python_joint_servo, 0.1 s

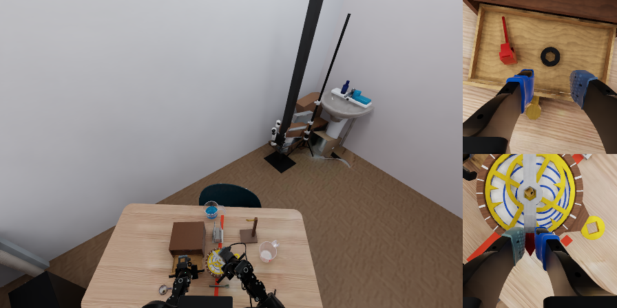R joints 13 33 -31 116 32 5 -67, 242 -47 164, 32 35 -88, 71 -70 -2, 12. L joints 8 -9 13 92 -14 23 38, 261 150 51, 56 11 -82, 19 -98 0, 36. Camera -54 -70 1204, 71 1 -71, 2 -100 1
right.servo_j([0.221, 0.580, -0.541, 2.026, 0.553, 0.091, -1.171])
right.gripper.move(0.012)
left.servo_j([0.140, -0.165, 0.226, 1.607, -0.239, 0.400, 0.671])
left.gripper.move(0.036)

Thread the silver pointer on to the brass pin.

right.servo_j([0.226, 0.570, -0.547, 2.018, 0.535, 0.101, -1.135])
right.gripper.move(0.000)
